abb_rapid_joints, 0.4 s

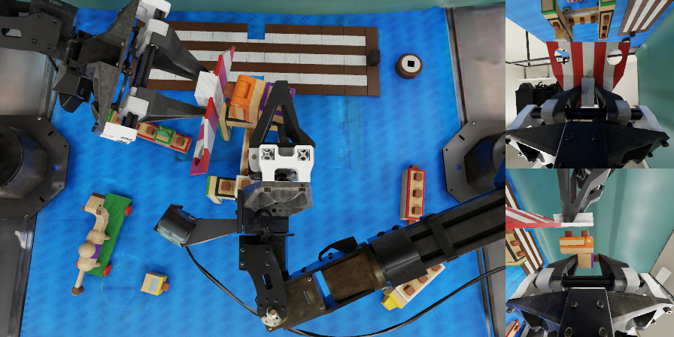R joints 24 29 -17 -89 114 13, 7 -18 325, 100 0 7, -7 -3 100, 41. L joints 14 -25 31 -39 33 -130, 27 69 302, -14 -85 -50, 98 -19 6, 28. Camera -138 9 678, 20 0 -98, 1 -100 0
T_ROB_R: MoveAbsJ [24.2,29.3,-17.0,-88.7,114.0,12.9], vmax, fine, tool0;
T_ROB_R: g_MoveTo 41.5;
T_ROB_L: MoveAbsJ [14.0,-25.1,31.1,-39.2,32.5,-129.7], vmax, fine, tool0;
T_ROB_L: g_MoveTo 27.7;

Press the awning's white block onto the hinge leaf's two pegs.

T_ROB_R: MoveAbsJ [24.1,29.2,-17.0,-88.5,112.4,12.9], vmax, fine, tool0;
T_ROB_R: g_MoveTo 0.3;
T_ROB_L: MoveAbsJ [14.1,-25.0,31.1,-39.1,32.7,-130.1], vmax, fine, tool0;
T_ROB_L: g_MoveTo 0.0;
